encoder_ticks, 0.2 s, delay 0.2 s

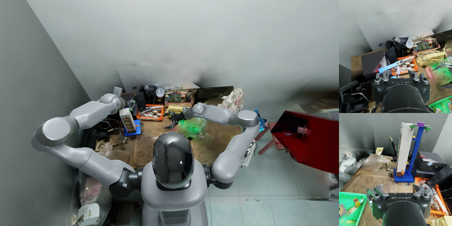R joints 8 54 -81 80 55 11 -34, 481 44 184, 2 87 -50, 99 3 10, 92. L joints 93 48 -40 -112 -136 24 -9, 538 247 378, 52 -18 -84, -32 -95 0, 59. Camera -193 9 1502, 49 -1 -87, -6 -100 -2
2142,2660,1129,2956,2679,2169,1659,92,3112,2593,1590,777,497,2321,1940,59

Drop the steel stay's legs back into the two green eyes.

2142,2660,1129,2956,2679,2169,1659,92,3069,2617,1601,780,475,2347,1956,70
